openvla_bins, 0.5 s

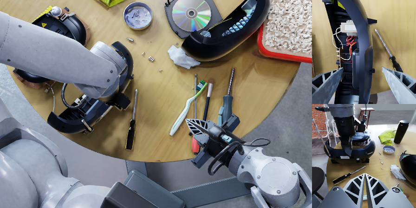R 78 43 881, -63 -47 62, 68 -71 16, 0. L -131 -18 1003, -6 17 98, 79 61 -6, 68. Camera 1080, 0 -22 -98

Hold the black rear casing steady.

120 130 129 128 127 123 0 132 123 129 121 138 120 197
